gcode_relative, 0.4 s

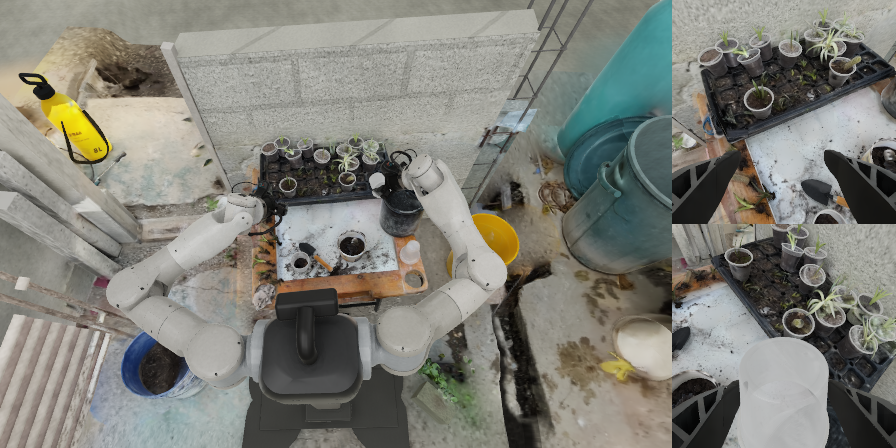R 569 -253 295, 46 44 -77, 80 -59 14, 63. L 512 110 320, 60 -29 -74, -42 -91 1, 69. Camera -151 -49 1328, 49 -3 -87, -8 -100 -1

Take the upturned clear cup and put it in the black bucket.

T1 G91 G1 X1.5 Y-23.4 Z-1.6 A-0.9 B3.3 C-0.9 S61.6
T2 G91 G1 X0.0 Y0.0 Z0.0 A0.0 B0.0 C0.0 S70.2
